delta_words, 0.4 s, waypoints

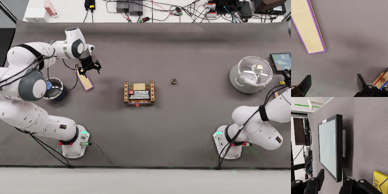R 1050 1155 614, -5 50 87, 2 87 -50, 39. L -383 1073 552, 10 93 -35, 93 4 37, 89. Camera 1214, -1 94 34, 100 1 0

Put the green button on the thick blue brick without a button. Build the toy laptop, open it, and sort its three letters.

R right 0 tipaway 0 close 1 L left 126 down 56 away 47 tipaway 4 ccw 10 tipleft 1 close 1
